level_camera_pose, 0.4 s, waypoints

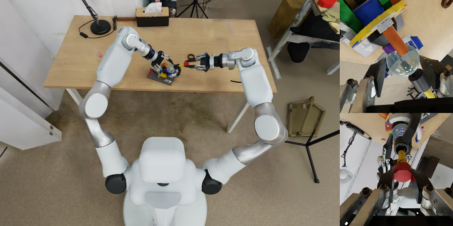R 93 713 680, -92 33 20, -5 40 -91, 25. L 10 786 717, 67 74 6, 55 -54 63, 50. Camera 877, 1 88 48, 100 -1 0
R523678420408533520495540409025 L502696429567574506555446563050

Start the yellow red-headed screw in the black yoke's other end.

R523679420408533520495540409013 L503696429567574506555446563037
